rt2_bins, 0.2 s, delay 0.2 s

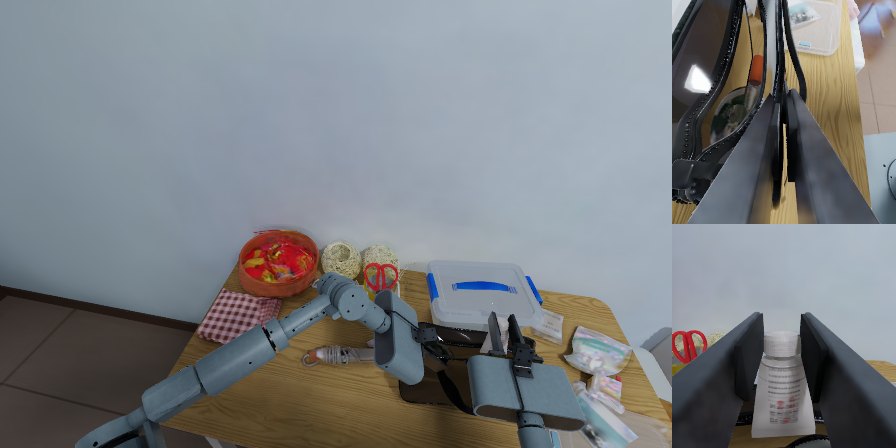R 616 -324 270, 99 -17 -2, -17 -99 1, 27. L 580 -207 180, -8 -70 -71, -100 9 2, 3. Base. Camera 257 1 823, 77 0 -64, 0 -100 -1

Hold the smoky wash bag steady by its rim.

0 128 127 124 128 128 128 189 128 128 128 128 128 128 254 128 128 128
